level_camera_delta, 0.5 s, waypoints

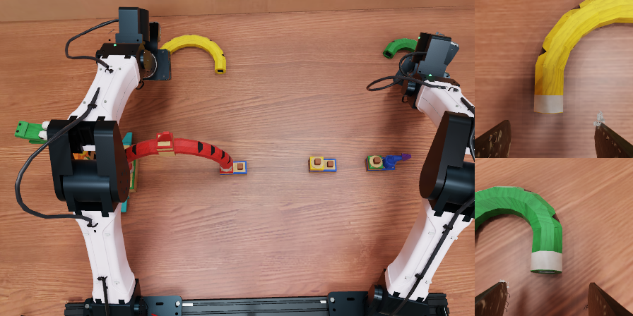R 433 850 519, 41 72 57, 82 -2 -57, 53. L -212 832 534, 1 87 49, 100 -1 0, 55. Camera 908, -1 94 34, 100 1 0

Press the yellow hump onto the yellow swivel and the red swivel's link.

R509523520501500501501 L495507527506500500499
